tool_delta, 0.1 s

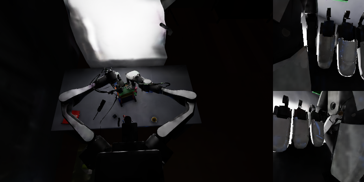R -44 1041 622, -61 75 -25, 39 1 -92, 21, tips 39 97 70, 41 49 76, 24 76 9, 40 74 -4, 55 73 -17. L -94 1023 604, 80 60 -5, -33 51 79, 15, tips 33 -91 70, 32 -49 73, 19 -71 12, 33 -72 -1, 47 -71 -13. Camera 1194, 1 88 48, 100 -1 0

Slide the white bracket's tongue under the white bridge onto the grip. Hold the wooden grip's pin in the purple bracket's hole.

R499500504500498500479t500500500i500499500m500500500l500500500 L500500500500500500485t500500500i500500500
